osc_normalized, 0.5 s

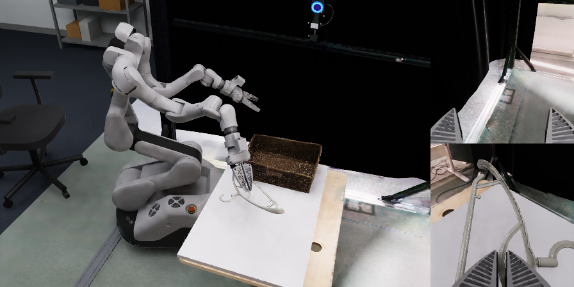R 420 -576 167, 28 -67 -69, -92 -39 0, 10. L 520 224 127, 86 0 -52, 0 -100 0, 118. Base. Camera 303 -1860 1272, -1 83 -56, 100 1 0

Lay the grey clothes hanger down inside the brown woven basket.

[0.287, 0.374, 0.340, -0.028, -0.059, 0.275, 1.00, 0.000, 0.000, 0.000, 0.000, 0.000, 0.000, -0.97, 0.000, 0.000, 0.000]
